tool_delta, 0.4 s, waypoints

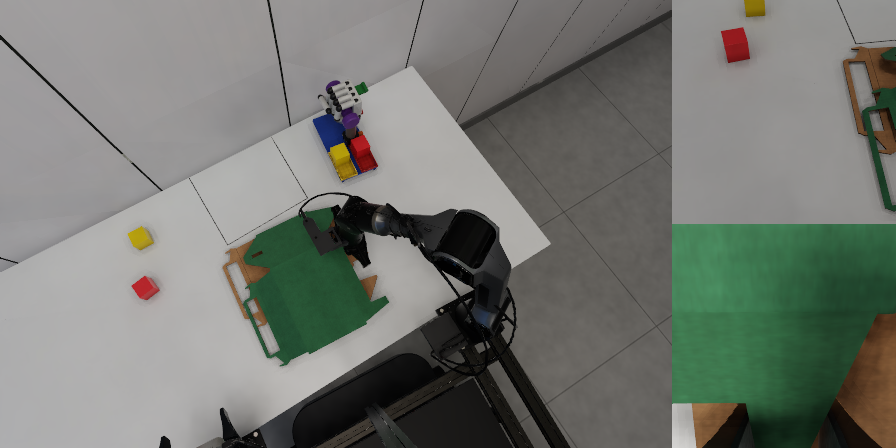R 32 1004 280, -2 100 1, -46 -2 89, 25. L -246 791 -119, -37 54 76, 91 3 42, 100. Camera 1038, 0 95 31, 100 0 0

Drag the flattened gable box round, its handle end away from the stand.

R499508497500499494493 L500500500
